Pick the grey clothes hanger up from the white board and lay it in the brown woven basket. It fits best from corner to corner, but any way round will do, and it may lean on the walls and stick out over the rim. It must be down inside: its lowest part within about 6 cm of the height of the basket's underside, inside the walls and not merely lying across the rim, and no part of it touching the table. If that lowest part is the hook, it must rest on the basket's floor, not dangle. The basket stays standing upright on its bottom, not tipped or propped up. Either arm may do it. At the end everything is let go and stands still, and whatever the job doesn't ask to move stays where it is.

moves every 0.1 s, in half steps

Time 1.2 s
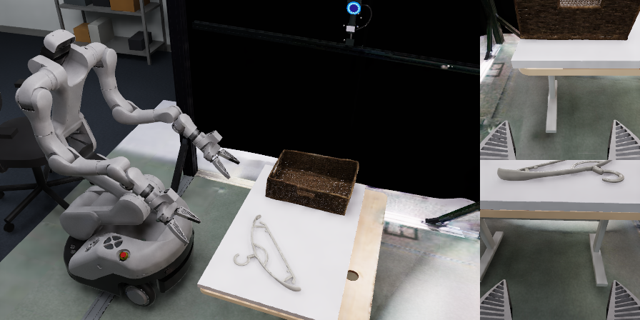C534 R452826595572565477469500405119e316765653 L493819698573563473466499406119e357765759 E500530

R482484481500510500460 B500500497 E499502
R464470460500520500460
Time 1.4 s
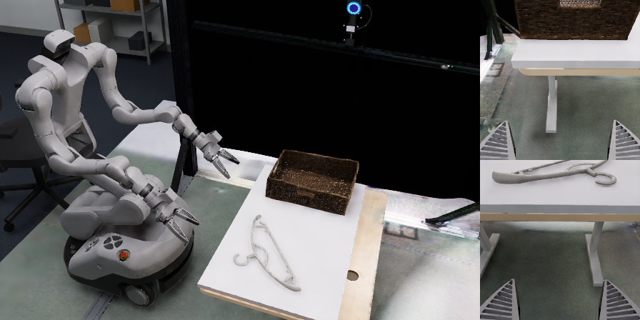C534 R450824592571565473465500406088e315765654 L493819698573563473466499406119e357765759 E500530

R455468457500524500460
R453470458500524500460
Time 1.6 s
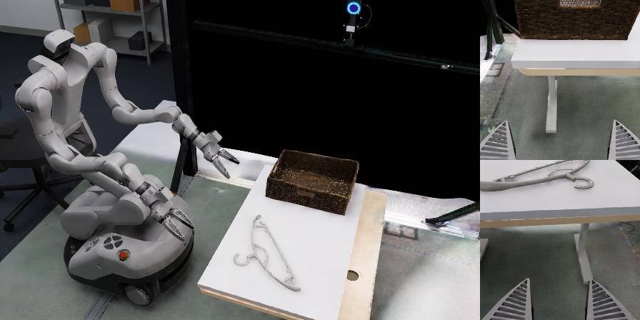C534 R445820587569565467457500410055e315765657 L493819698573563473466499406119e357765759 E500530

R455470457500524500469
R455470459500524500492
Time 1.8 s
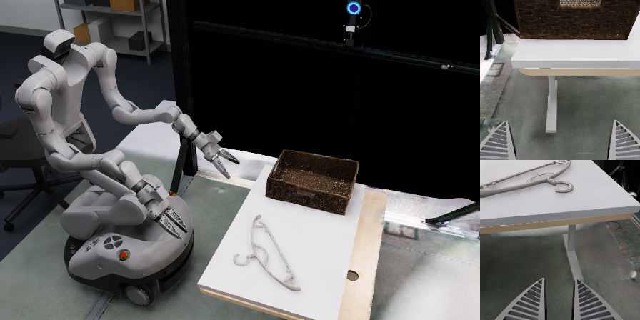C534 R441817583566564461449500414033e315764660 L493820698573563473466499406119e357765759 E500530

R455468459500524500500
R454468455501524502500
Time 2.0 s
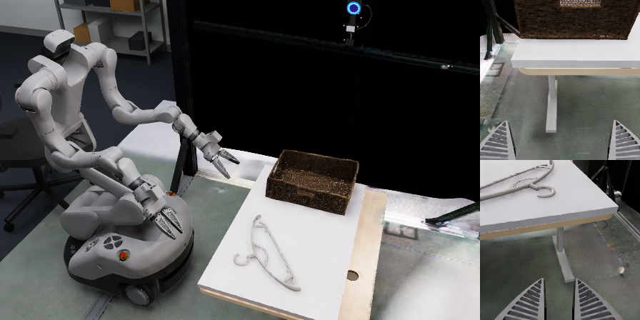C534 R436813578562564456442500419034e316763663 L493820698573563473466499406119e357765759 E500530

R455468457501524502500
R458464456500524500500e510494509
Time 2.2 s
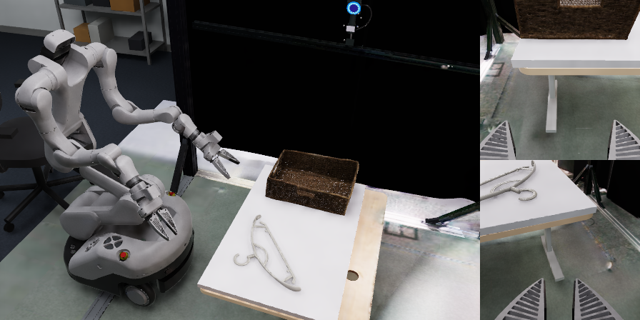C534 R432810573558565451435500424034e318763664 L493820698573563473466499406119e357765759 E500530

R458462456499524498500e510496505
R458462454500524500500
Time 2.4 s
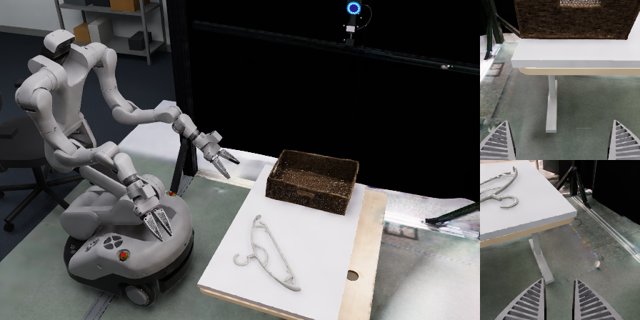C534 R427807568553565445429499430034e319762665 L493820698573563473466499406119e357765759 E500530

R459462457500524500500 L500484500
R461460457499524498500 L500468500499500496500
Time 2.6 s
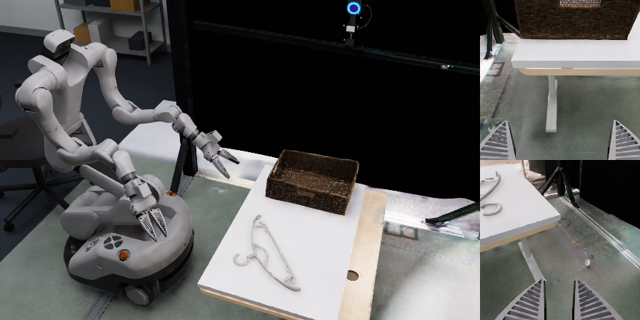C534 R423803564549564441423500436034e322761667 L493818698573562473466499406119e357765759 E500530

R460462455499522498500e519492500 L502460499498500494500
R458464456500522500500e521494493 L498464501
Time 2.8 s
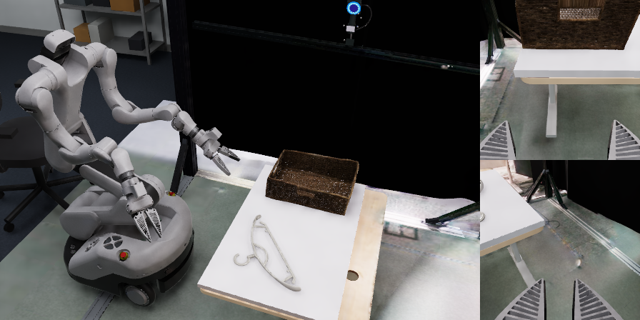C534 R418800559544564437418500443034e324760667 L493814698574561472466499406119e356765759 E500530

R458460454500524500500 L498464501499500496500
R463460456499524498500 L500462500
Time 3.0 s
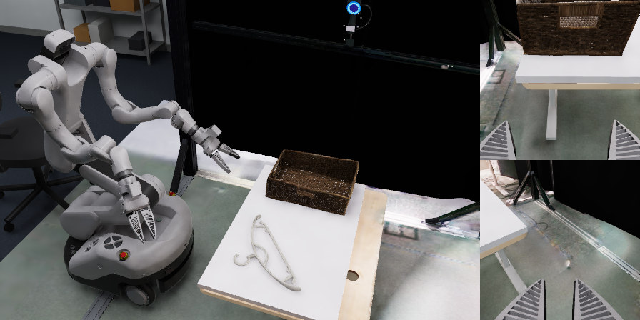C534 R413796554538564433413499450034e327758667 L493810698575560472466499406119e356765760 E500530

R463460458499524498500 L498464501499500496500
R458462454500524500500e532488488 L498462501498500494500
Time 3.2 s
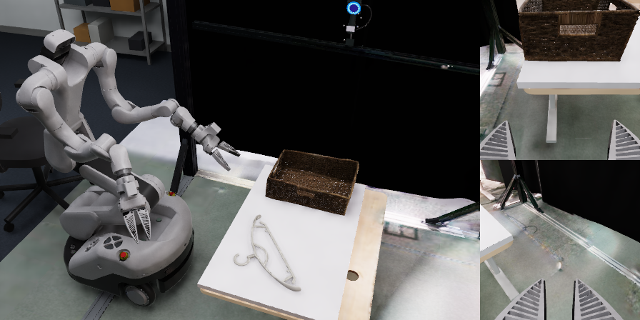C534 R409793550532564430409499458034e330757667 L493806698576558472466499406119e356765760 E500530

R461462457500524500500e531488485 L498462501
R461458452499522498500 L496466501499500496500
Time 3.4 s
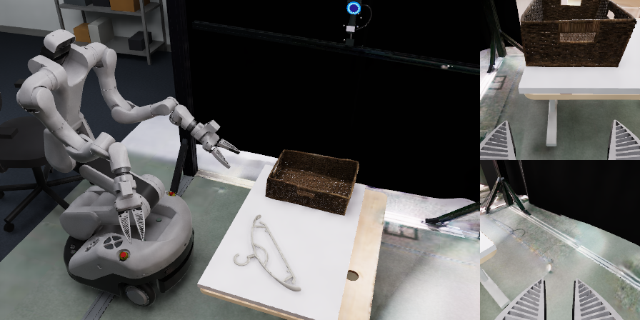C534 R404789545526564428406499466034e333755665 L493803698577557472466499406119e356765760 E500530

R462460454499522498500 L498462501
R463460458499524498500 L498462501499500496500
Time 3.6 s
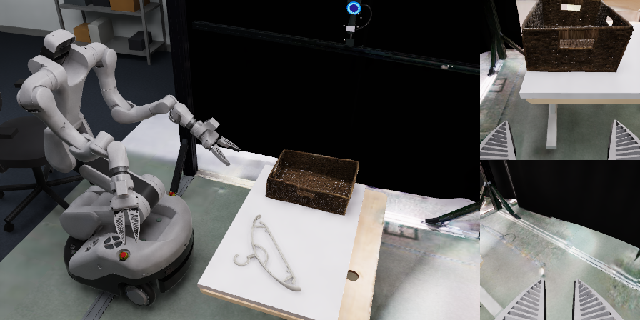C534 R400786540520564426404499474034e337753664 L493800698578556471466499406119e355765760 E500530

R463460456499524498500 L500462500498500494500
R462460454499524498500 L500462500
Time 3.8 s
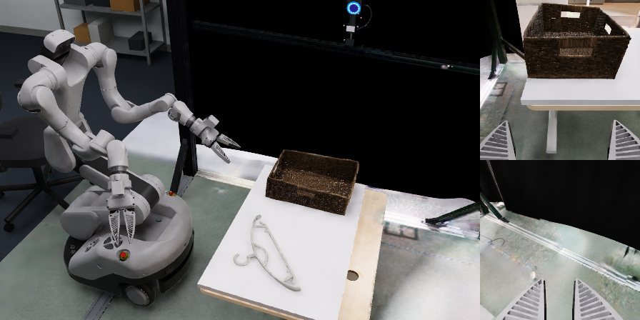C534 R395782536514564424402499482034e341751663 L493796698579555471466499406119e355765760 E500530

R465462457499522498500 L498468501499500496500
R482472473499514498500 L498476501
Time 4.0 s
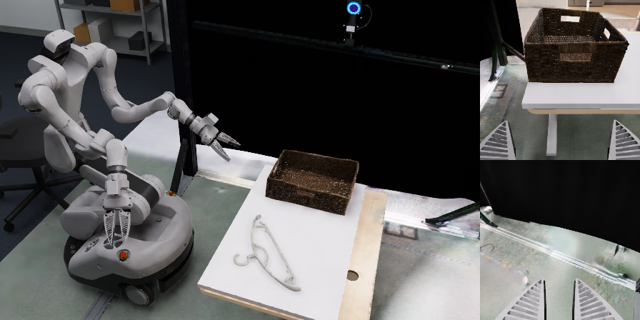C534 R392779532509564423401500489034e345748662 L493793698579553471466499406119e355765760 E500530

R484476478497512499500e530474500 L498480501
R479480478498512501500e530474500 L498482501
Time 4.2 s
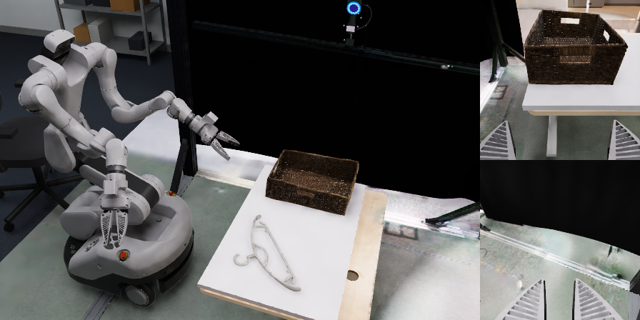C534 R389777529505563423400499493034e347746662 L493792698579553471466499406119e356765760 E500530

R489482483501510497500 L500480500499500498500
R489482483501508497500 L500482500
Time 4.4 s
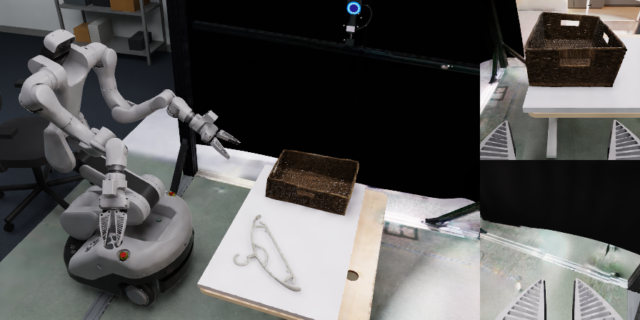C534 R388776528503564423400500496034e350744661 L493790698580553471466499406119e356765760 E500530

R488484485500508500500 L499486498
R490488489498506501500 L497490499
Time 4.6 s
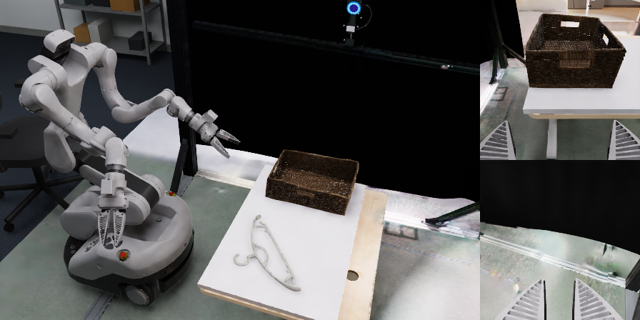C534 R387775527501564423400500498034e351743660 L493789698580553471466499406119e356765760 E500530

R491490488498506501500 L500490500499500498500
R490492489e514484503 L500490500
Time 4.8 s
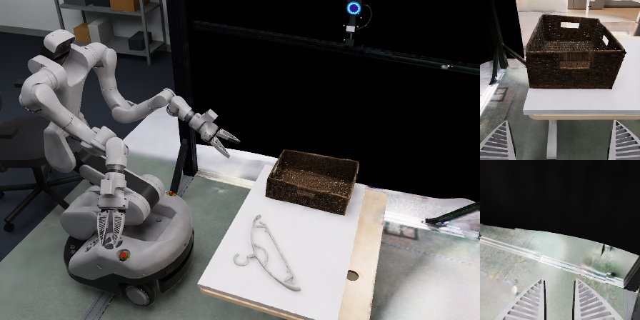C534 R386774526499563422400499500034e352743660 L493788698580553471466499406119e356765760 E500530

R490492491500504500500e516482503 L500490500
R501492496 L500490500
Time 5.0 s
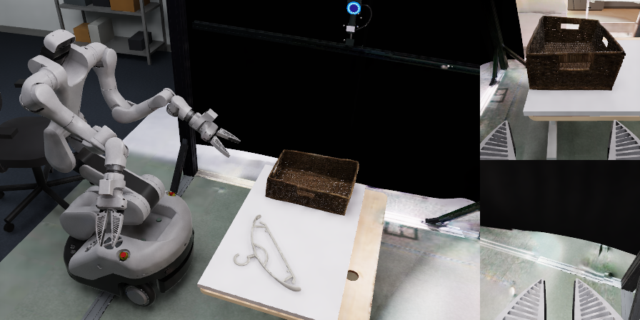C534 R386773525499563423400500501034e353741660 L493788698580552470466499406119e356765760 E500530

R495492493499504498500 L500492500
R494496496 L500492500
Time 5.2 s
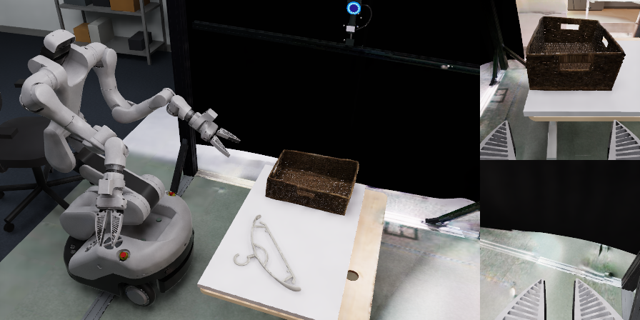C534 R385773524499563422400500502034e354741660 L493787698580552470466499406119e356765759 E500530

R497496497 L498494501
R497498497 L497496499
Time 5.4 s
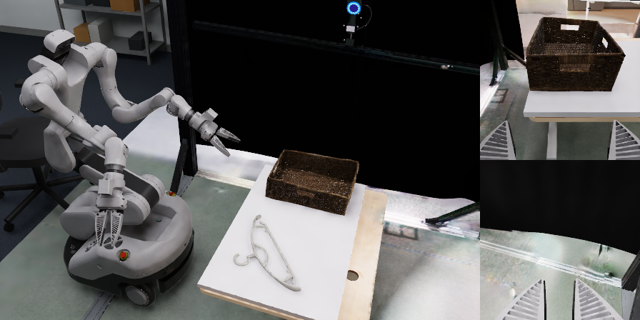C534 R385773524499563422400500502034e354741660 L493787698580552470466499406119e356765759 E500530

R495498498
R496498499
hold
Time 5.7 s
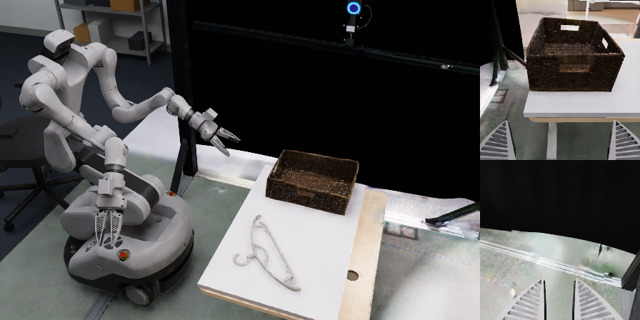C534 R385773524498563422400500502034e354740660 L493787698580552470466499406119e357765759 E500530

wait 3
B504502503
B508505506
B513507508
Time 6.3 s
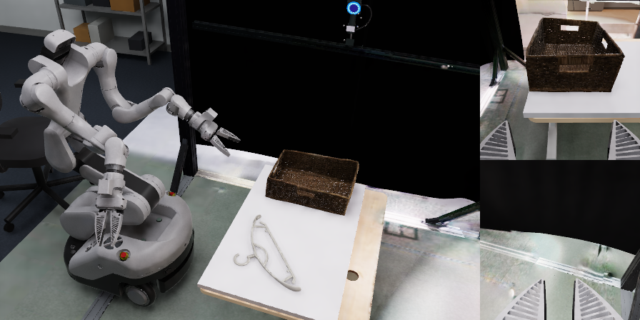C534 R386773524498563422400500503034e354740660 L493786698580552470466499406119e357765759 E500530

B516510508
B518511509
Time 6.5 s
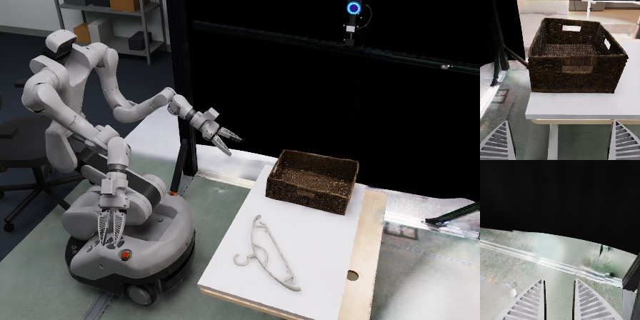C534 R389773525499563422400500502034e357740660 L495786699580552471467499406119e358765760 E500530

B518512510
B519512510
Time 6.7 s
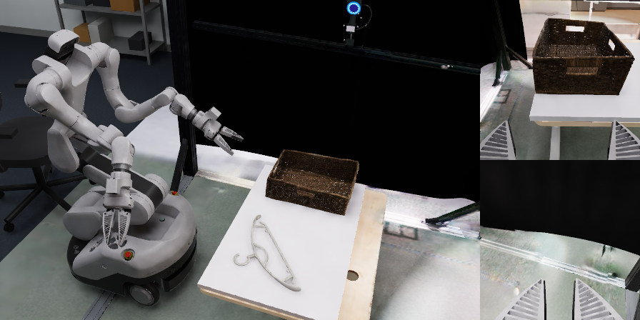C534 R393773525499563422400500501034e359740661 L498786701581552472468499405119e360765760 E500530

B519512510
B519512510
